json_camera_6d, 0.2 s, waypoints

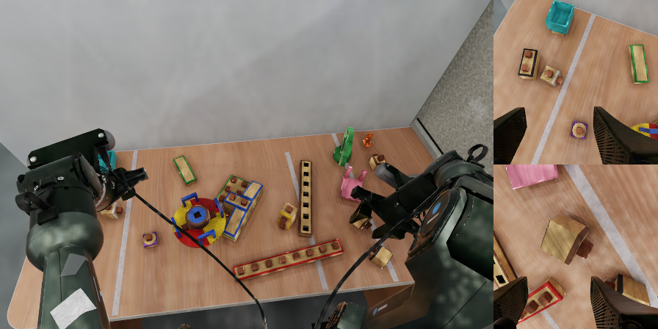R 266 136 638, -34 53 78, 83 55 -1, 53. L -263 56 529, -25 14 96, 88 -39 29, 58. Camera 657, 0 -60 -80
{"right": {"position": [0.266, 0.136, 0.638], "rotation": [0.438, -0.644, 0.627, 0.833, 0.554, -0.013], "gripper": 0.053}, "left": {"position": [-0.263, 0.056, 0.529], "rotation": [-0.413, -0.910, 0.029, 0.876, -0.388, 0.287], "gripper": 0.058}}

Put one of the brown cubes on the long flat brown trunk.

{"right": {"position": [0.273, 0.122, 0.640], "rotation": [0.071, -0.796, 0.601, 0.976, 0.179, 0.123], "gripper": 0.054}, "left": {"position": [-0.263, 0.056, 0.529], "rotation": [-0.412, -0.911, 0.028, 0.876, -0.388, 0.286], "gripper": 0.060}}
